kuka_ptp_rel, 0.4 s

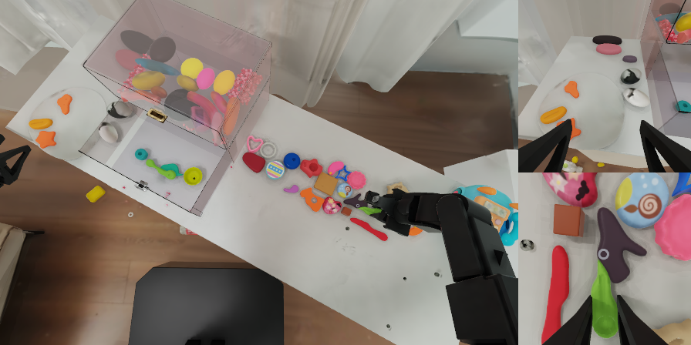R joints -57 62 78 -50 -16 67 1, 402 -515 13, 9 25 -96, 94 -34 0, 23. L joints 17 -34 9 87 41 -29 -50, 522 373 163, 83 -31 -46, -35 -94 0, 68. Camera 339 -188 686, 24 0 -97, 2 -100 1

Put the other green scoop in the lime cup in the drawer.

R: PTP_REL {A1 0.12, A2 0.05, A3 0.01, A4 -0.19, A5 -0.51, A6 -0.19, A7 0.63}
R: GRIP(16.3)
L: GRIP(69.2)
